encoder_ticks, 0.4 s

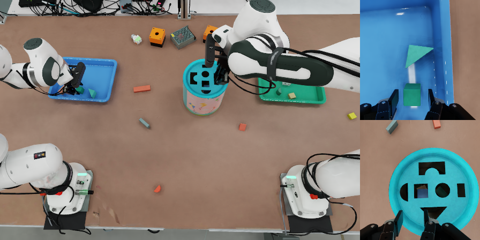R joints 20 -4 23 -126 15 130 -54, 379 -128 258, -2 21 -98, 100 -4 -3, 38. L joints 16 11 -12 -147 3 159 102, 455 563 38, 1 -2 -100, -99 16 -1, 52. Camera -98 3 1024, 36 2 -93, 1 -100 -2
2270,2006,2307,609,2222,3522,1437,38,2236,2179,1913,380,2077,3852,3209,52

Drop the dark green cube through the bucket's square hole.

2271,1846,2230,426,2401,3522,1289,39,2221,2207,1934,394,2115,3863,3176,52
